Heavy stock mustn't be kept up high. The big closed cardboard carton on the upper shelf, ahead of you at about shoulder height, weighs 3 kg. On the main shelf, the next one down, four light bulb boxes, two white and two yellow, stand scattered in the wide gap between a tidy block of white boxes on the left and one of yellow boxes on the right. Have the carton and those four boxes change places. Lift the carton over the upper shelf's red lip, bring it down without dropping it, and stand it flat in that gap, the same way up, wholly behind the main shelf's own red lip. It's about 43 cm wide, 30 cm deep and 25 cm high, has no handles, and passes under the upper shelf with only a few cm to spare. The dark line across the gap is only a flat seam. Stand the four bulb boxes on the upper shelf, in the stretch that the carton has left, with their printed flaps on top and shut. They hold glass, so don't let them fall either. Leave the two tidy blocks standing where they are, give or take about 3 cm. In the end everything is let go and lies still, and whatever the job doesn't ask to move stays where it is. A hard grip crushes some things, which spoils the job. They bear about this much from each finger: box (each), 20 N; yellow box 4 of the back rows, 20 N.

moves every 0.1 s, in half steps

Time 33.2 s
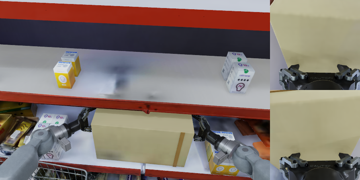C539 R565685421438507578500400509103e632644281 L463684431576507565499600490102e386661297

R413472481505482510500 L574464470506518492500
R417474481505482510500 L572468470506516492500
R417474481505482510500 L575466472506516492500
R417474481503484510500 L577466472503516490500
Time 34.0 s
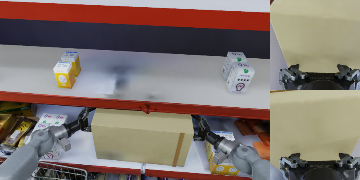C539 R564685421438506578500400508103e632645282 L463685432576507565499600491102e385660297

R417472479504482508500 L576466470504518492500
R417472479504482508500 L576466470504518492500
R417474479503484510500 L576466470504516492500
R417474479503484510500 L576466470506516492500
R415472479502482508500 L576466470506518492500
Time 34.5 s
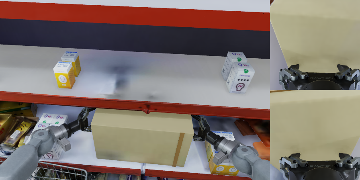C539 R564685421438506578500400508103e632645282 L463685432576507565499600491102e385660297

R417474479502482508500 L576466468504518492500
R417474479502482508500 L576466468504516492500
R417472479505482510500 L576466470504516492500
R417472479505482510500 L576466468504518492500
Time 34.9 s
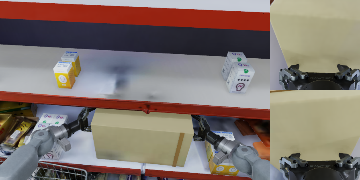C539 R564685421438506578500400508103e632645282 L463685432576506565499600491102e385660297

R417474479502484508500 L576466468504518492500
R417474479502484508500 L576466468504518492500
R417474479502482508500 L576466468504518492500
R417474479502482508500 L576466468504518492500
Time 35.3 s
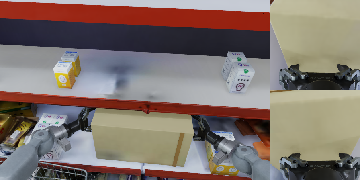C539 R564685421438506578500400508103e632645282 L463685432576506565499600491102e385660297

R417474479502482508500 L576466468504518492500
R451484483502486506500 L543478478504512494500
R485494487502492504500 L507490488502508496500
R516504493500496502500 L478500497502504498500
R546514501498502500500 L449510511500498502500
